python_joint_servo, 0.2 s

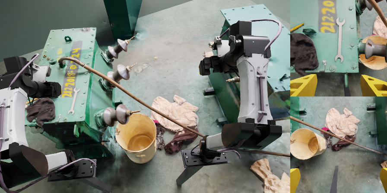R joints -12 76 98 -84 -5 -10, 270 -352 309, 47 -1 -88, 0 -100 1, 94. L joints 15 69 74 -64 9 14, 286 358 241, 53 -1 -84, -4 -100 -1, 51. Camera -193 -22 836, 56 -4 -83, -9 -100 -2
right.servo_j([-0.205, 1.322, 1.705, -1.470, -0.080, -0.179])
right.gripper.move(0.094)
left.servo_j([0.254, 1.208, 1.290, -1.111, 0.152, 0.249])
left.gripper.move(0.051)

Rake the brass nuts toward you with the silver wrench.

left.servo_j([0.314, 1.115, 0.898, -0.734, 0.281, 0.351])
left.gripper.move(0.047)
